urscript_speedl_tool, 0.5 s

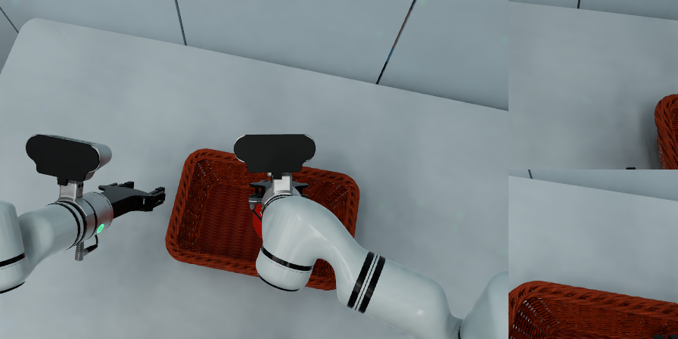R 38 814 263, -1 87 50, 100 2 -1, 5. L -178 802 247, 26 85 45, 96 -17 -23, 47. Camera 951, 0 94 33, 100 0 0

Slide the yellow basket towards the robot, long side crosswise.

speedl(in_tool([-0.022, -0.003, 0.041, 0.00, 0.00, 0.00]), a=5) # right
rq_move(255) # right
speedl(in_tool([0.022, -0.049, -0.026, 0.00, 0.00, 0.00]), a=5) # left
rq_move(59) # left
